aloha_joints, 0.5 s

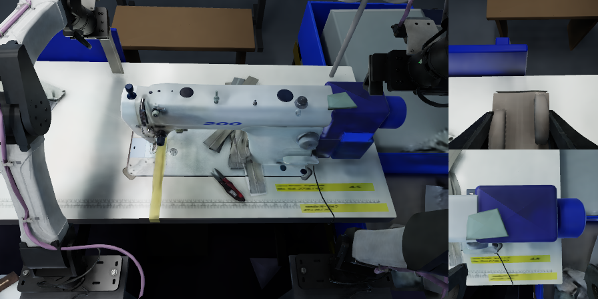R joints -14 75 91 -79 -5 -12, 276 -337 318, 47 -2 -88, -1 -100 2, 90. L joints 1 120 107 -35 1 1, 565 291 195, 66 -1 -76, 0 -100 1, 39. Camera -134 -1 758, 52 -4 -85, -2 -100 4
[0.013, 2.101, 1.864, -0.618, 0.014, 0.011, 0.44, -0.241, 1.310, 1.596, -1.379, -0.089, -0.210, 1.00]

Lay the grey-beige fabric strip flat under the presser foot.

[0.014, 1.885, 1.482, -0.437, 0.012, 0.013, 0.38, -0.241, 1.310, 1.596, -1.379, -0.089, -0.210, 1.00]
